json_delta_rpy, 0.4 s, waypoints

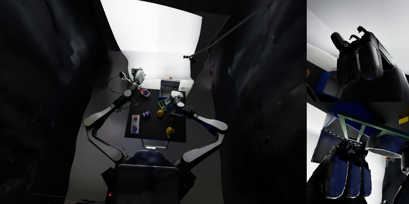R 503 -112 119, 19 73 -66, -95 31 8, 58, tips 39 113 69, 42 30 76, 23 74 5, 38 72 -10, 49 71 -26. L 632 185 302, 58 30 -76, 70 -66 27, 46, tips 33 -108 76, 34 -36 78, 17 -76 7, 31 -76 -4, 42 -80 -24. Camera -171 -5 1272, 51 2 -86, 4 -100 0

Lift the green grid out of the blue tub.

{"right": {"position": {"x": -50.5, "y": -36.2, "z": -9.3}, "rotation": {"roll": 1.2, "pitch": -1.2, "yaw": 25.7}, "grip": 0.15, "thumb": {"thumb_x": 0.0, "thumb_y": 0.1, "thumb_z": 0.0}}, "left": {"position": {"x": 0.0, "y": 0.1, "z": -0.2}, "rotation": {"roll": 0.0, "pitch": -0.1, "yaw": 0.0}, "grip": 0.55, "thumb": {"thumb_x": 0.0, "thumb_y": 0.2, "thumb_z": 0.0}, "index": {"index_x": 0.0, "index_y": -0.4, "index_z": -0.1}}}
